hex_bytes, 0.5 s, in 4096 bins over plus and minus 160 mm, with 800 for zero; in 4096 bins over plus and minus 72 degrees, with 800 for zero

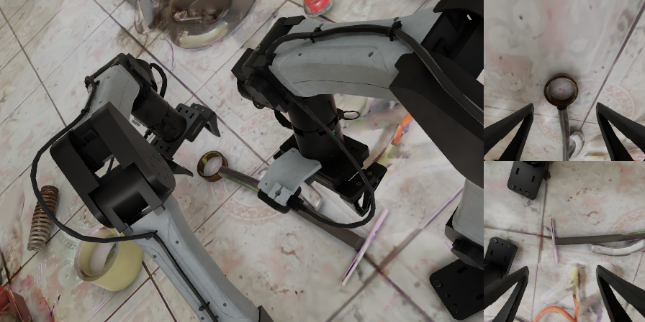R -180 578 335, -19 96 -21, -71 1 70, 97. L -459 643 534, -1 100 2, 65 -1 76, 91. Camera 702, -41 73 55, 87 49 0

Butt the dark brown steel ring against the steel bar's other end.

80080080080080080000D4CE60837F8069667F3000
